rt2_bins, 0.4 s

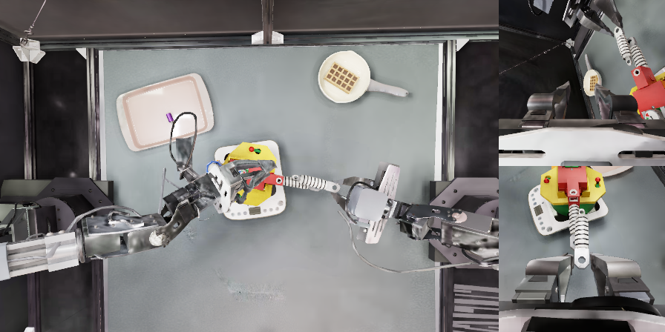R 83 -145 118, 20 68 -70, 97 -25 4, 19. L 130 3 221, 43 -80 -42, -42 23 -88, 31. Camera 149 -1 773, -3 6 -100, 0 -100 -6

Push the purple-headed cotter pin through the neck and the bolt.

0 128 128 128 128 128 128 255 142 156 110 152 140 96 125
